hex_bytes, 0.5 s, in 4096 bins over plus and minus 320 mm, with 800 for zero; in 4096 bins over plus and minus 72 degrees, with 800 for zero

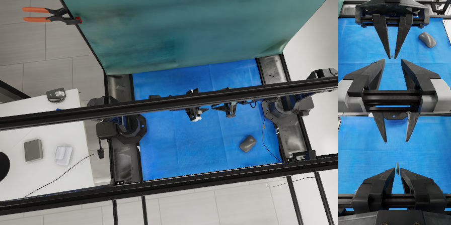R 239 1150 348, -82 56 -10, -13 -1 99, 4. L 189 1106 339, 86 49 11, 13 0 -99, 28. Camera 1396, 0 96 27, 100 0 0

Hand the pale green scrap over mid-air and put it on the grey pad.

8078037FF7F9811800FF38067FD8008008008007DE
